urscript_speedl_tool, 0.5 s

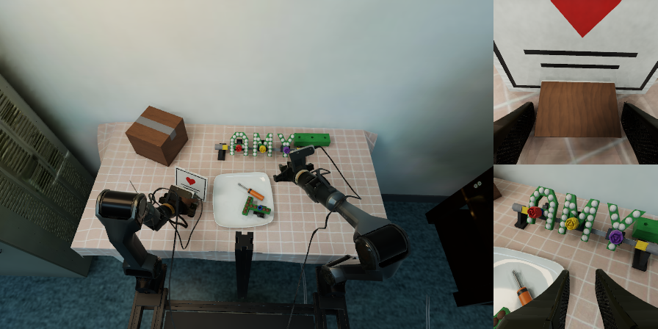R 155 847 541, -29 61 73, 93 0 37, 25. L -218 998 472, 27 71 65, 92 -1 -38, 85. Camera 1019, 2 84 54, 100 -2 0

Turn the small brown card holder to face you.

speedl(in_tool([0.001, -0.002, 0.001, 0.01, 0.01, -0.01]), a=5) # right
rq_move(189) # right
speedl(in_tool([0.000, 0.001, 0.001, 0.00, 0.00, 0.00]), a=5) # left
rq_move(35) # left
